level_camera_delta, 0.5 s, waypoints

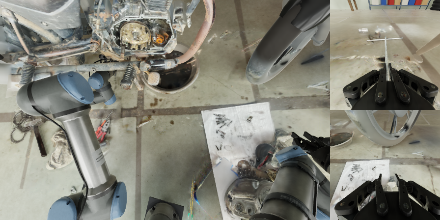R 485 710 93, -3 74 68, 100 0 5, 41. L -399 884 629, 13 57 81, 99 -1 -16, 10. Camera 918, -10 95 29, 99 10 0

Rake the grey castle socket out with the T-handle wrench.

R500500500500500500501 L531500619506498499490
